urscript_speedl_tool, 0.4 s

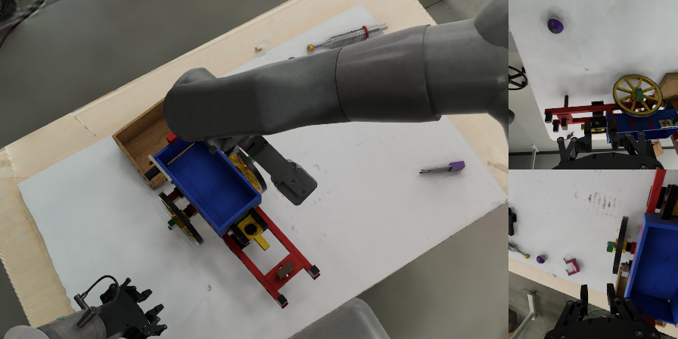R -9 834 332, 16 95 26, -64 30 -71, 24. L -155 855 73, 39 86 32, -65 0 76, 21. Camera 1038, 0 95 31, 100 0 0

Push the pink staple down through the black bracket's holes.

speedl(in_tool([-0.084, -0.053, 0.103, 0.28, -0.26, -0.07]), a=5) # right
rq_move(164) # right
speedl(in_tool([0.036, 0.045, -0.046, 0.01, 0.00, 0.01]), a=5) # left
rq_move(183) # left
